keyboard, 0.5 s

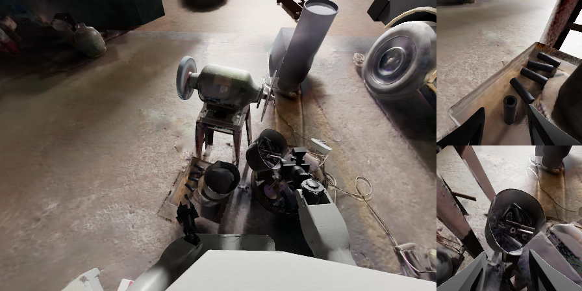R 291 705 300, -4 59 81, 100 0 4, 44. L -183 961 173, -28 35 89, 95 -2 31, 44. Base. Camera 1044, -1 88 47, 100 1 0

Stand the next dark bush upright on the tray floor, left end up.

L> a3 r42 s30 j1
